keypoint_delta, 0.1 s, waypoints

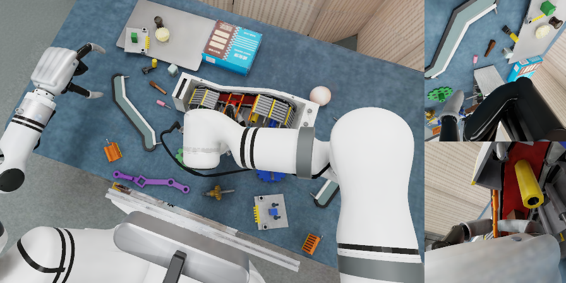R 59 616 255, -2 21 98, 45 87 -18, 2, tips 4 103 111, -7 111 141, -14 81 85, -30 80 74, -46 82 66. L -285 563 321, 68 69 24, 14 -45 88, 95, tips 12 70 143, 24 157 146, 22 86 74, 40 82 70, 57 84 62. Camera 751, 1 97 25, 100 -1 0

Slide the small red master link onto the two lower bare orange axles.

R506500510499504500495496501t500500500i500500500 L500500500501498504499502496t500500500
